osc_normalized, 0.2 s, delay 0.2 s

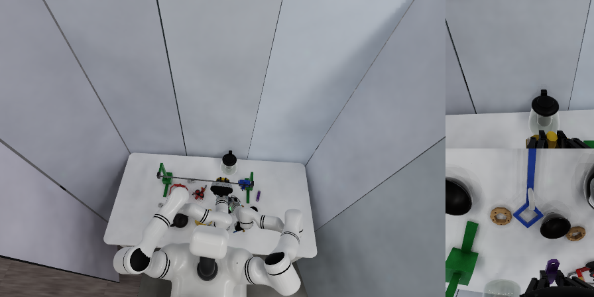R 408 -68 81, 58 26 -78, -41 91 -1, 15. L 451 -35 243, 86 1 -50, -2 -100 -5, 15. Camera -103 -35 1409, 54 1 -84, 6 -100 3

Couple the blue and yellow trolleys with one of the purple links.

[-0.019, -0.064, 0.219, -0.009, 0.008, 0.212, 1.00, 0.000, 0.000, 0.000, 0.000, 0.000, 0.000, 1.00]
